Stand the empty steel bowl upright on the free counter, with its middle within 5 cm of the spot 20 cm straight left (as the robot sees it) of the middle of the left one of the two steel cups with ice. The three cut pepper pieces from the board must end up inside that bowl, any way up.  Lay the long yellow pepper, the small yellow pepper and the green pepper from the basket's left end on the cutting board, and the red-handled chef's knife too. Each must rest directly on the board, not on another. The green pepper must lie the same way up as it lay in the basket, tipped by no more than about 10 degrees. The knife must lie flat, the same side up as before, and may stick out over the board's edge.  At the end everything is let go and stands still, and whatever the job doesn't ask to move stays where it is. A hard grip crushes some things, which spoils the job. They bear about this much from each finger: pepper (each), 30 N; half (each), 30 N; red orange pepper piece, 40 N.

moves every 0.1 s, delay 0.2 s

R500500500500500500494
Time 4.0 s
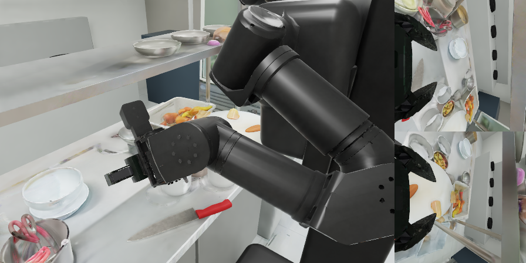C529 R553603523425557533540500592095e653562435 L455607391455560566581497559095e561565317

R500500500500500500494
R500500500500500500492
R500500500500500500494
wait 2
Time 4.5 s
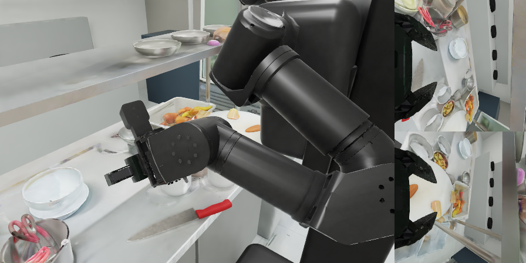C529 R553603523425557533540500592088e653562435 L455607391455560566581497559095e561565317

hold
hold
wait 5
R503495499 L504505502501504502461
R506490498 L507510505502509504461
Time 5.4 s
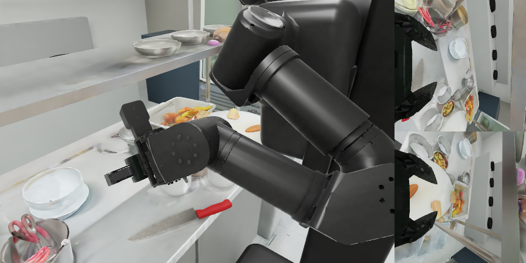C529 R553603523425557533540500592086e653562435 L455607391455560566581497559095e561564317

R511484497498501501500e510481497 L514519506502513504465e495473479
R513481496496502501500e513476498 L516521507503516505480e487473474
R512486499493503499500 L519525506503517505495
R506489501489504500500 L517525506503516505500
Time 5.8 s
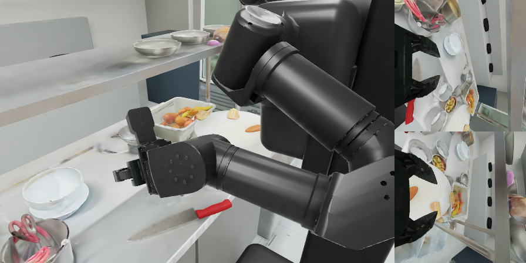C529 R555598521424556532541503591086e654560435 L457610394460554574589502546059e560559313

R497493506489504501500e505509536 L515522507504516504500e477501488
R492498510490504501500e505508544 L513520508505517505500e471504488
R490506508488504499500 L514520507505517504500
R487507509489505499500 L513520507505517504500
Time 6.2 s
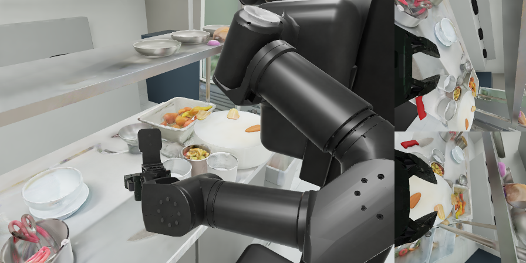C529 R556596521425561527546519587086e656560444 L464618398475546585597508524056e553557308

R483507512490506500500 L511517508506517504500
R482510510489506500500e496505538 L510517508507517504500
R482512509489507500500e498498535 L510516508507517503500
R483516507489508498500 L509516509506516503500
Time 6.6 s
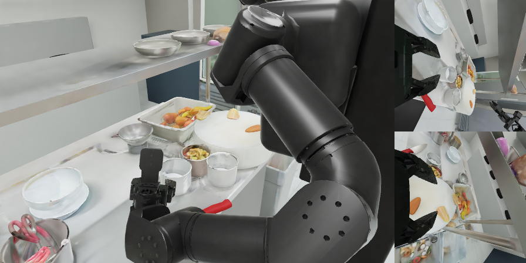C529 R551599524428566522554532578086e654566460 L470624401495538592599514499056e542564307

R482518506489508498500 L508514509507516502500
R481518506490508499500 L508513509507517501500
R481518506490509499500 L507513509507517501500
R481518506490509499500 L507512509507517501500
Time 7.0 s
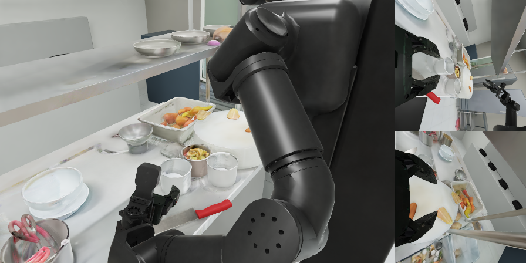C529 R545605527432570521564542565086e653566472 L475630404517529594596518477056e529573311

R480517506492509499500 L507512509507517500500
R480517506494509499500 L506511510506517500500
R478515505496509498500 L506512510505518500500
R478514506497510498500 L507512510504518499500
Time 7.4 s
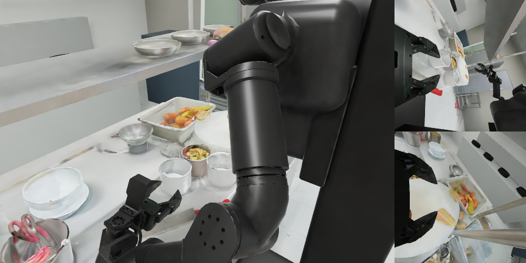C529 R538613531436574522573548549086e649568479 L479634406541520589587522455056e515582320

R476512506498510498500 L508512510502518499500
R476513507500511497500 L509512510500518499500e465506528
R474510506502510496500 L509511509497517500500e466500521
R473508505503510496500 L511513505493518501500
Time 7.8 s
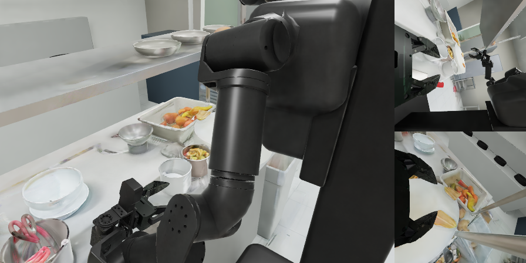C529 R530619534444578529582546536086e641575482 L484639409563515576573523435056e503588333

R474506506505510495500 L512512504491517503500
R475505504506509494500 L511511504490515504500
R475504503506508494500 L510508502489513506500e477485494
R475504504506508494500 L510508501488512508500e475481488
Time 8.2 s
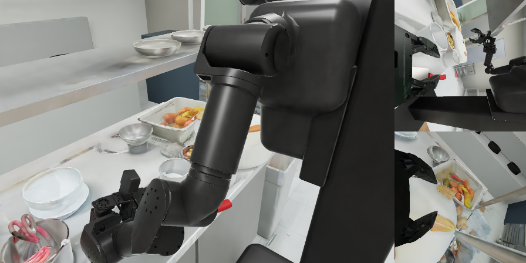C529 R522623538457580542590536525086e629584484 L489645411579524557554516418056e493588339

R475505504507508493500 L512510496487513510500
R475506504507507493500 L514510499488511510500
R478507502506506494500 L513510500490507510500
R483507502505504495500 L512510500493504510500e493486486
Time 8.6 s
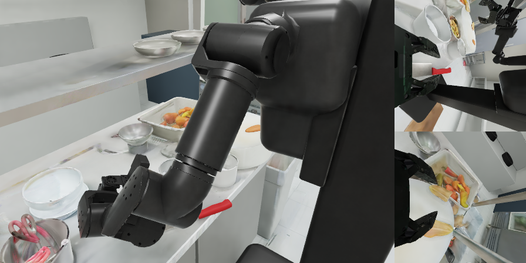C529 R515626541472579555596523516086e614591484 L493649411582542538539506408056e486582335

R487506501503503495500 L511509498494502508500e495488487
R491504502502502496500 L508506496496502505500
R492503501502501498500 L507505498498500504500
R495504501502501498500 L506506499498498504500
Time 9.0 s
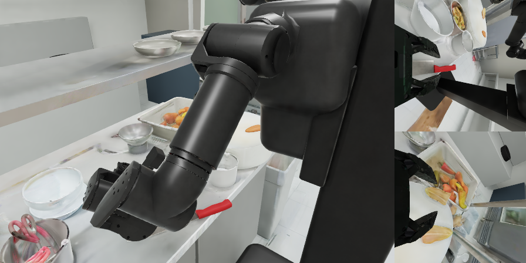C529 R510629542482577561598514511086e604593483 L496653411578555529534501406056e484578331

R497505500502501498500 L505504499498498503500
R497504500 L504503498499499502500
R497505500501501499500 L503504499499499503500
R497504501502501499500e493503493 L503504499499498503500
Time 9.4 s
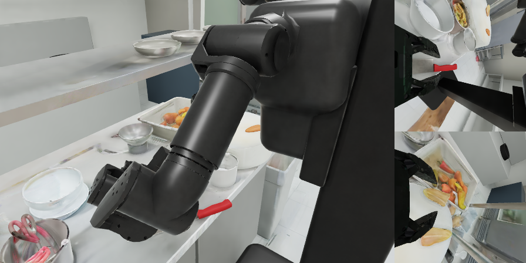C529 R508630543485575564599511510086e600594483 L498655410574560529536500407056e485576328

R497504500502500498500e493503493 L504503499499498503500
R498503499 L502502498
hold
hold
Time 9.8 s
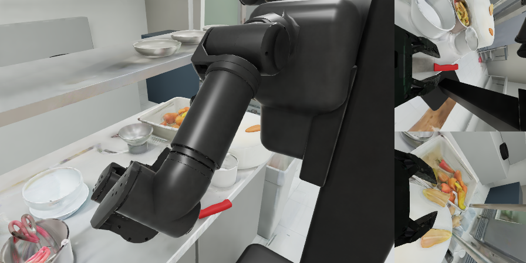C529 R507632543487574566599508510086e598595481 L499657410571564529538500408056e485575326

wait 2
R499505501499501500500 L502506501
R498511503497502499500 L504512501500500498500
R497514504497502499500 L506517502
R497512505 L505516502
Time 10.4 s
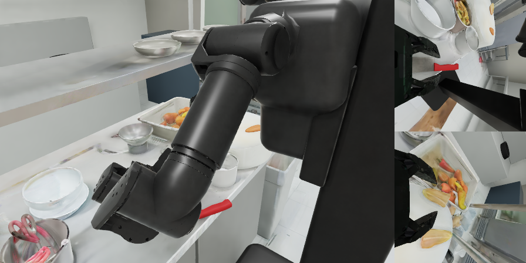C529 R507633543488574566599508509086e597595481 L499658410571564529538500408056e486575325

R498510505499501500500 L505513502
R499508503 L503511502501500499500
R499507503 L503509501
R499506502 L502508501
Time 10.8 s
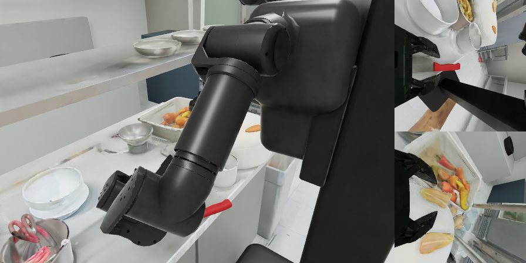C529 R506638545490576564600507507086e595595481 L502664411572562530538500408056e487579329

R500505501 L502506501
R499504501 L502505501
R499504501 L502505501
R500504501500501500500 L503505501
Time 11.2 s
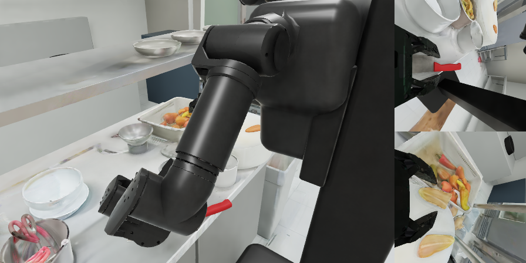C529 R506640545490577564600507507086e594595481 L503667411573562530538500408056e488581331

R499504501 L503505501
R499502500 L501503501
hold
hold
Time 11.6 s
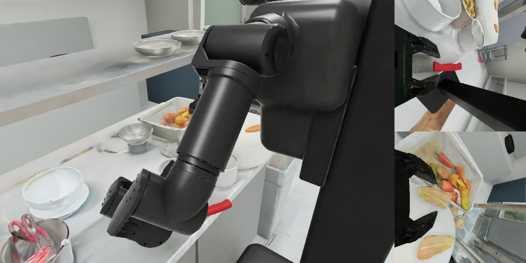C529 R506642546491577564600507506086e594595481 L503668411573562530538500408056e489581332

hold
hold
R499500500500500500494 L501501500500500500460
R500500500500500500494 L501500500500500500460
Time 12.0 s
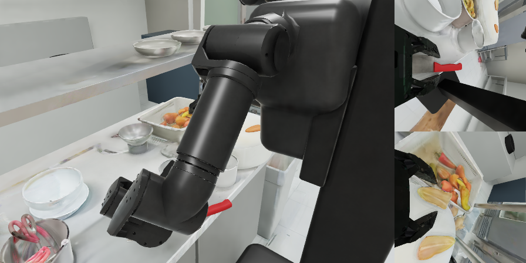C529 R506642546491577564600507506086e594595481 L503668411573562530538500408056e489582332

R500500500500500500487 L501500500500500500460
R500500500500500500487 L500500500500500500466
R500500500500500500487 L500500500500500500466
R500500500500500500487 L500500500500500500466
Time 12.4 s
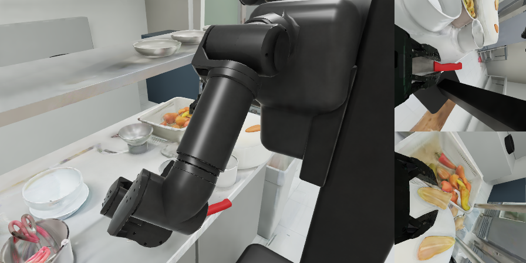C529 R506642546491577564600507506077e594595481 L503668411573562530538500408035e489582332

R500500500500500500487
R500500500500500500487
R500500500500500500487
R500500500500500500487
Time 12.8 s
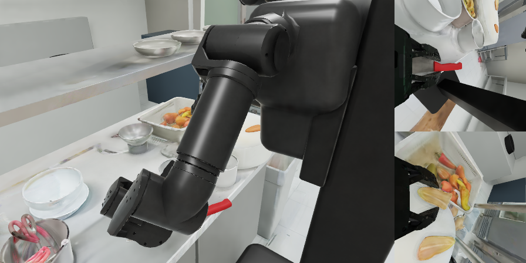C529 R506642546491577564600507506062e594595481 L503668411573562530538500408035e489582332

R500501500500500500487
R501501500500500500487
R501501500500500500487
R501501500500500500487
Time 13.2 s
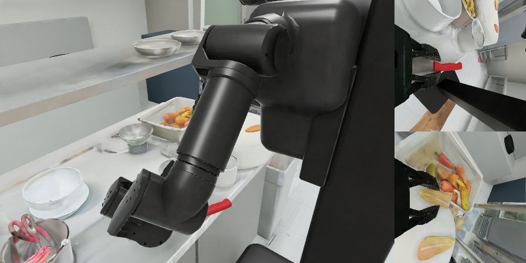C529 R506642546491576564600507506048e594595481 L503668411573562530538500408035e489582332

R500501500500500500494
R500501500499500500494
R500501500499500500494
R500501500500500500504
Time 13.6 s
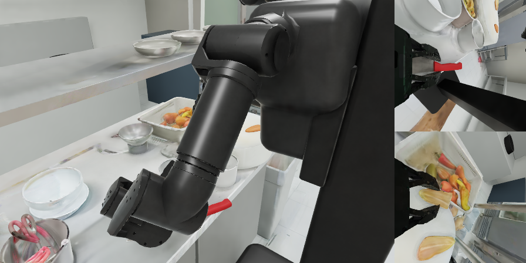C529 R506642546491576564600507506047e594595481 L503668411573562530538500408035e489582332

hold
hold
hold
hold
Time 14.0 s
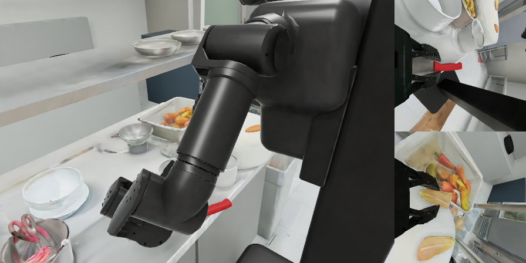C529 R506642546491576564600507506047e594595481 L503668411573562530538500408035e489581332

R504496499 L500491500
R507490498 L500482500
R512483499499499501500 L498471500
R513478500499498502500 L498465499
R518476502499497504500 L497463500501499500490
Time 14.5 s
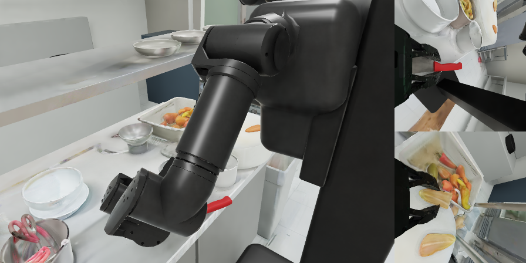C529 R507641545491577563600507506047e595595481 L504665411573562530538499408035e488580330

R519478501498495505500 L498463500
R523481502497493506500 L495464501500498499490
R523484501496491508500 L492464503500497499490
R527487502497492507500 L486467505499493500490
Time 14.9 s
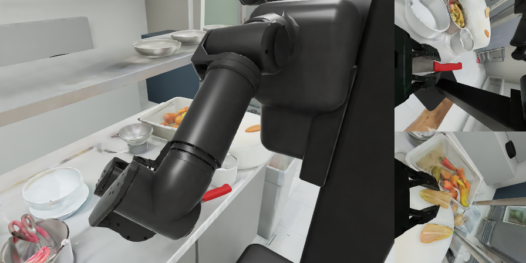C529 R513633543482580558598514513047e606593482 L502650411573561531540499408035e485571322

R529489501498492506500e543485496 L483469507499491501490
R529490498500493505500e541484490 L479473509498489501490e497481488
R530491498502495504500 L477475511498487500490e498483490
R529493495503496503500 L475477513498485500490
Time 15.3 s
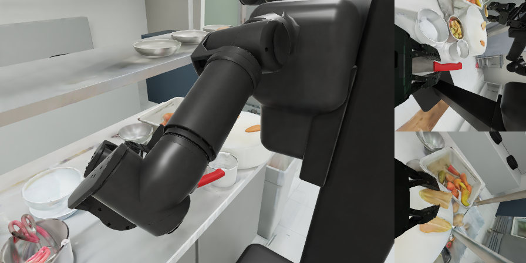C529 R522629542466580550594525524047e623587482 L497638414569562538550497414035e482562317

R529494495504496502500 L473479513497485500490
R528494494505496500500 L474481515496484500490
R529494494506496499500 L475482517497483500490
R527494494506495498500 L483483520497483500490
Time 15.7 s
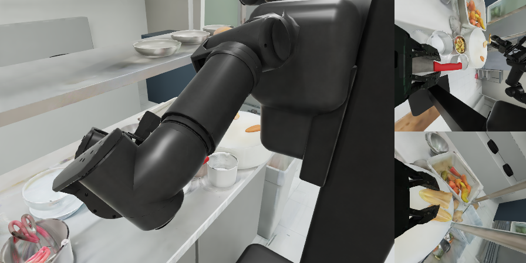C529 R533626540459576550591529531047e637581477 L486629419559563550568493427035e480555314

R528495494506494496500 L488485522497482500490
R527494494507494495500 L497485526499482500490e507508499
R527494494507494495500 L502487528499482500490e510517501
R523494494506494495500 L511488531500483500490
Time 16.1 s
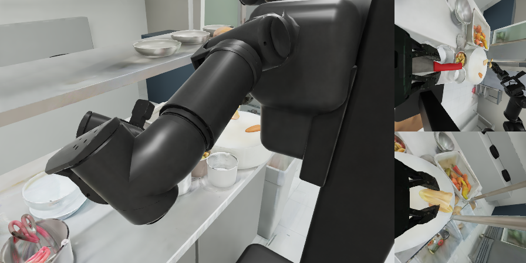C529 R542625538457573553589524539046e647573471 L479624426547566559583489446035e479552313

R521495496505495495500 L514488533500484501490
R511496498503497498500 L520489533501485500490
R504497500 L522490534501486501490
R499496501 L524492532501487501490
